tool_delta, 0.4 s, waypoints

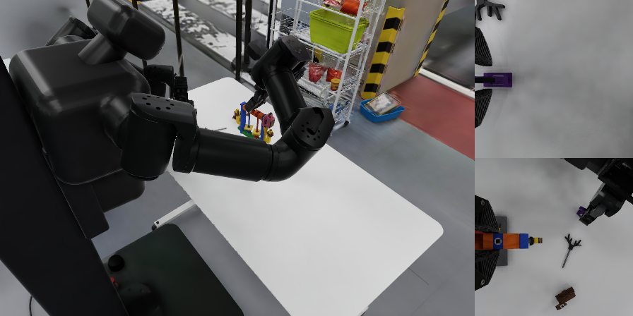R 56 673 951, -36 86 36, 71 1 70, 18. L -195 893 1096, -2 97 26, -99 1 -13, 27. Camera 924, 1 69 73, 100 -1 0

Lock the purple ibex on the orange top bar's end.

R500500500500500500482 L500502503499500500473
